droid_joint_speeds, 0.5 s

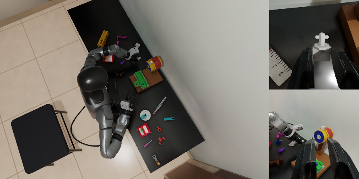R joints 44 -76 -11 -58 43 -25 -2, 189 -80 274, 69 72 8, 70 -69 19, 18. L joints -36 59 -17 2 -74 54 12, 361 197 62, 65 -23 -72, -19 -97 14, 26. Camera 87 -322 1257, 12 25 -96, 90 -44 0

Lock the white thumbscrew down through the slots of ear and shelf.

[-0.73, -0.60, 0.77, 0.00, -0.13, -0.27, -0.64, 0.78, 0.29, 0.10, 0.13, -0.19, 0.03, -0.26, -0.19, 1.00]
